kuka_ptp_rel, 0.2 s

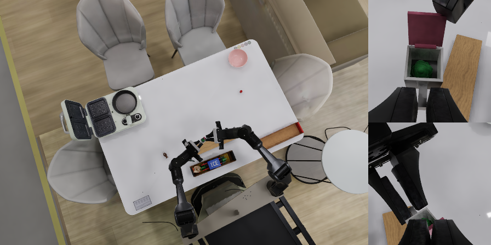R joints 17 111 -107 46 62 -69, 436 -21 237, 25 76 -61, 95 -30 2, 0. L joints -12 112 -86 -69 57 97, 430 34 180, 23 -83 -51, -96 -26 0, 5. Camera 401 135 1497, 13 -5 -99, -42 -91 -1

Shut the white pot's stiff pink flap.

R: PTP_REL {A1 0.90, A2 0.19, A3 0.31, A4 -0.15, A5 -1.02, A6 0.31}
L: PTP_REL {A1 0.10, A2 0.03, A3 0.02, A4 -0.03, A5 0.06, A6 0.20}
L: GRIP(0.0)
